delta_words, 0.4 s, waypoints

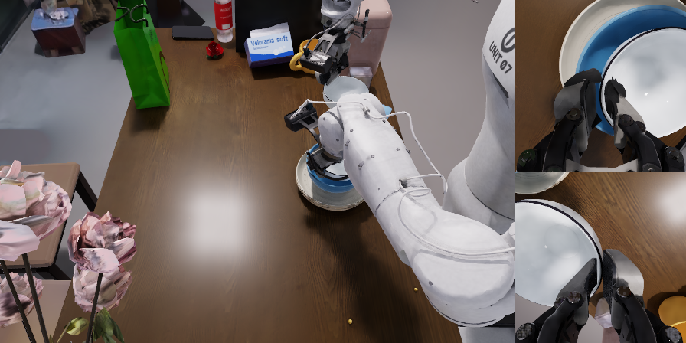R 183 643 791, -4 97 -23, -78 12 62, 5. L 152 712 568, -6 93 36, 87 -13 48, 5. Camera 819, 0 79 61, 100 0 0

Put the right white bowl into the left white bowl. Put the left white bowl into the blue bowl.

R right 0 tipaway 0 close 5 L right 1 down 8 away 1 tipaway 0 open 15
